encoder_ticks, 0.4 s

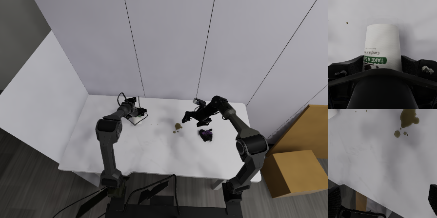R joints 17 98 -79 32 68 0, 317 -92 212, -3 53 -85, 9 -85 -53, 100. L joints -7 115 -73 -2 29 -14, 454 255 72, 36 -5 -93, -14 98 -11, 72. Camera -190 27 1077, 57 4 -82, 4 -100 -2
2238,3157,1151,2408,2821,2045,100,1969,3358,1212,2027,2375,1893,72

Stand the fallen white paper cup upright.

2238,3157,1151,2408,2821,2045,100,1967,3334,1281,2031,2245,1911,71
